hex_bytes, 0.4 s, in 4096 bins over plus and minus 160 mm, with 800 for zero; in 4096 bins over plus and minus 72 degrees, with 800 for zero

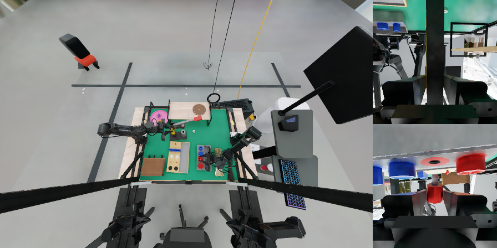R 114 930 93, -92 37 11, -16 -8 -98, 28. L -124 833 322, 98 19 9, -9 0 100, 25. Camera 1024, 0 91 41, 100 0 0

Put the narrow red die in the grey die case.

8798198158058097A0D41800800800800800800D96
